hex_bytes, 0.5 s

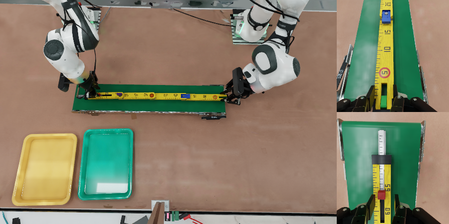R -343 917 412, 7 100 1, 1 -2 100, 36. L 286 935 394, -55 83 2, 2 -1 100, 34. Camera 1036, 1 95 32, 100 -1 0

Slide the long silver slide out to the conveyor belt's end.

80A7FE84980080080097F7F97EA7FC8097FC7F9FED
